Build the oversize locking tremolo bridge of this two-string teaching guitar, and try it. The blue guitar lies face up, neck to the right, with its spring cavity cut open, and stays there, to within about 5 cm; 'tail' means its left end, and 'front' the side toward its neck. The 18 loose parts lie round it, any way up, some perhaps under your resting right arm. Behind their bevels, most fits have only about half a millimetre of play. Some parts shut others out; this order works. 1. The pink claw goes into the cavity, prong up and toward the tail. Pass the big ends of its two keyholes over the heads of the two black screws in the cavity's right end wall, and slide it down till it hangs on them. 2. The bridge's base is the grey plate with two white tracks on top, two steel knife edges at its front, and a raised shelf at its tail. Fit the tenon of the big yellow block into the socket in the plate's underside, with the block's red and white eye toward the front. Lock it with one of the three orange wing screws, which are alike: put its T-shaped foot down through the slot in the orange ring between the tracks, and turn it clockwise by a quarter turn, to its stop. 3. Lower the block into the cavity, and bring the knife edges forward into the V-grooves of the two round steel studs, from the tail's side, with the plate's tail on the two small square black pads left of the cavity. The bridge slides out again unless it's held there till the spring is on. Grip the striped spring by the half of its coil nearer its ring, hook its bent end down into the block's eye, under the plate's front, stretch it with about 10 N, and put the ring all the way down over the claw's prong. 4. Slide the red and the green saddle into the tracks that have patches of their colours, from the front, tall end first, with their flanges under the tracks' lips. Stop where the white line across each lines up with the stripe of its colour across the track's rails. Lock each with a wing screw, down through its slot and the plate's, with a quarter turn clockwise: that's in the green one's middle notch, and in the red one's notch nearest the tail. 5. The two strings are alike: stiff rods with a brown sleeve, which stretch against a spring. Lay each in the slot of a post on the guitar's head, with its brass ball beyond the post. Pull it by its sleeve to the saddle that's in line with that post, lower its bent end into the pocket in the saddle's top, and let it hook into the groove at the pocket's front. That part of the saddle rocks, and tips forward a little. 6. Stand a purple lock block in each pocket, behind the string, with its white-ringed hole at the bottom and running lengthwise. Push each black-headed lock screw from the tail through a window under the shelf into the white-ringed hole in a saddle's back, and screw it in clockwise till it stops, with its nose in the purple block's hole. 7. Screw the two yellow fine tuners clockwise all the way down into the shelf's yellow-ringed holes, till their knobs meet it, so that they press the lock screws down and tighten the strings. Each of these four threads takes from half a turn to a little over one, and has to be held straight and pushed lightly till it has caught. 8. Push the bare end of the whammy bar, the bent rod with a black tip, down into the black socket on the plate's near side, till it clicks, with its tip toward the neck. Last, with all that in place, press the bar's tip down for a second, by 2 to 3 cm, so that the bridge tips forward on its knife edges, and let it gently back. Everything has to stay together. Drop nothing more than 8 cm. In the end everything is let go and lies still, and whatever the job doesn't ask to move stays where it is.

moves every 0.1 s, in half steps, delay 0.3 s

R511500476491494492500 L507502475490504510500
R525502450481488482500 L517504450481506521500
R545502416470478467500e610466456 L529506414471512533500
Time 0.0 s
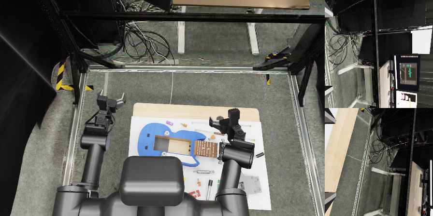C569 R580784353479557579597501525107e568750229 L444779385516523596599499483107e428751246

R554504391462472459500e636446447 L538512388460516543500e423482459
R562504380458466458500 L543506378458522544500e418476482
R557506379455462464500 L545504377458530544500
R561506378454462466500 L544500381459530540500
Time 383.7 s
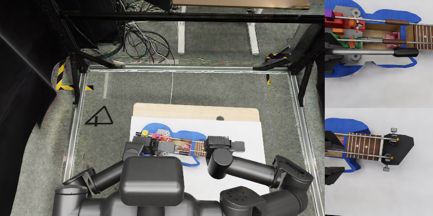C569 R564789302501600500497500400031e618710257 L502804308531595504486508401010e423749253

L499490494
L498488489495500503491
L495490487495500505491
L499490494
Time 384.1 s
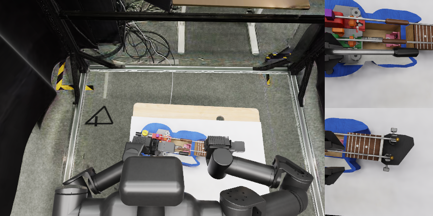C569 R564789302501600500497500400031e618710257 L502803307531595504486508401010e423749254

L502496498
hold
hold
L500502500499500496491
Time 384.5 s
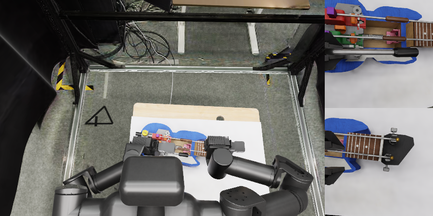C569 R564789302501600500497500400031e618710257 L501802306529596501486506401010e423749254

L498502502498500491491
L494502501
L496502499
L501506496
L501512496
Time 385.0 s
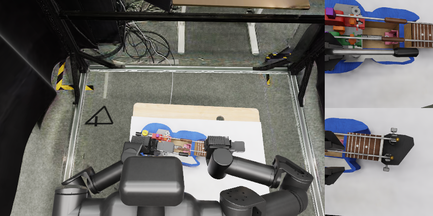C569 R564789302501600500497500400031e618710257 L501802306532595501486506401010e422749253

L501514494
L501514494
L503516495
L503518495
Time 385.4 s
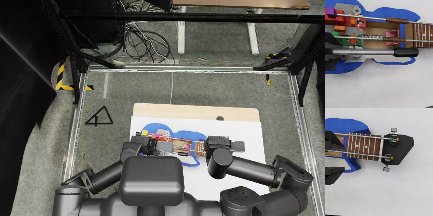C569 R564789302501600500497500400031e618710257 L501803306532595501486506401010e422749253

L499522494
L500500500500500500491
L500500500
hold
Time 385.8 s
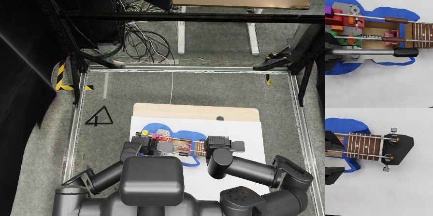C569 R564789302501600500497500400031e618710257 L502804307534594502486507401010e422749252

hold
hold
L498500498504500499491
L497500495506500499491
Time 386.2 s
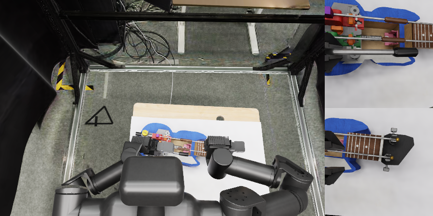C569 R564789302501600500497500400031e618710257 L502804307533594502486507401010e423749252

L496500491506500499491
L496498491506500499491
L496508491
L497518493
L499514496
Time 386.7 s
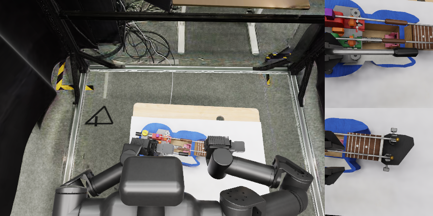C569 R564789302501600500497500400031e618710257 L502804307534594507486512402010e421749251

L495520495
L500500500500500500491
L500500500
hold
